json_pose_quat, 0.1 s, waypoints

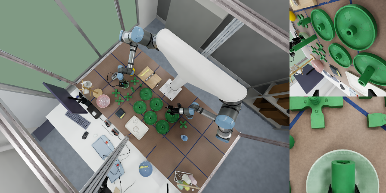R 426 -587 64, 1 0 -100, 59 -81 1, 40. L 333 126 241, 52 -68 -52, 26 70 -66, 88. Camera 554 -51 1503, -13 -12 -98, -67 74 0
{"right": {"position": [0.426, -0.587, 0.064], "rotation": [0.002, 0.951, 0.309, 0.003], "gripper": 0.040}, "left": {"position": [0.333, 0.126, 0.241], "rotation": [0.305, 0.017, 0.871, -0.386], "gripper": 0.088}}

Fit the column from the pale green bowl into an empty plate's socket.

{"right": {"position": [0.449, -0.552, 0.114], "rotation": [0.002, 0.950, 0.313, -0.001], "gripper": 0.000}, "left": {"position": [0.332, 0.126, 0.240], "rotation": [0.304, 0.017, 0.871, -0.385]}}
